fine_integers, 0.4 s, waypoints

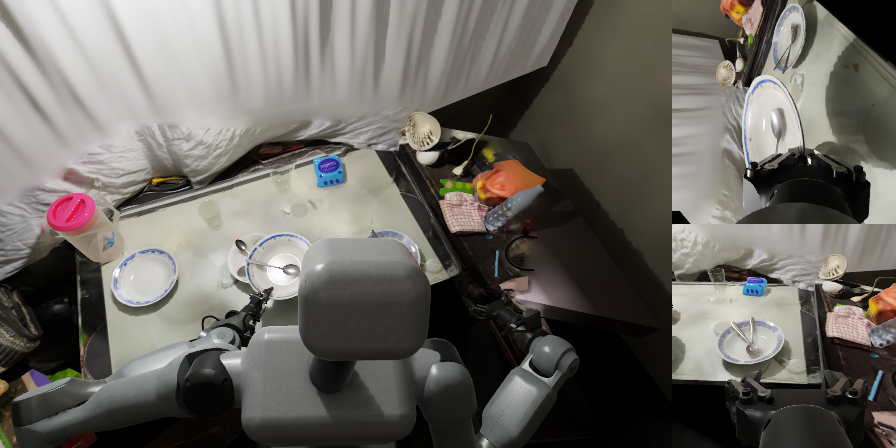R 298 -455 227, 76 29 -58, 37 -93 2, 89. L 323 168 201, 75 -36 -55, -52 19 -83, 7. Camera -142 9 1372, 51 -3 -86, -2 -100 3
29775,-45492,22722,-26098,-5206,-13578,8940,32336,16816,20103,-13364,20033,-11104,673

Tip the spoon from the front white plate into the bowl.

29775,-45492,22722,-26098,-5206,-13578,8940,31371,16279,20610,-13414,20375,-10771,0
